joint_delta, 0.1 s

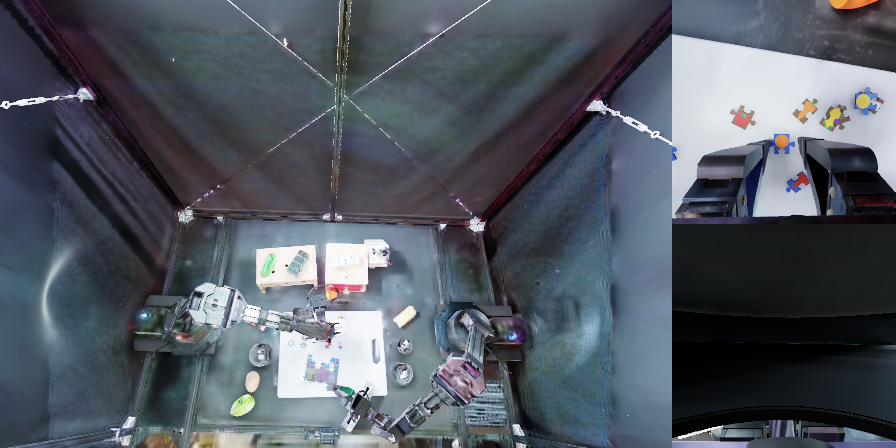R joints 47 40 16 -85 69 143, -189 -23 20, 53 78 -34, -83 56 -1, 0. L joints -5 27 3 10 62 -113, -17 28 29, 15 2 -99, 20 -98 1, 22. Camera -205 19 1252, 44 -2 -90, 2 -100 4

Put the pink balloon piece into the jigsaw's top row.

R500502501505497500500 L497503464497512499499
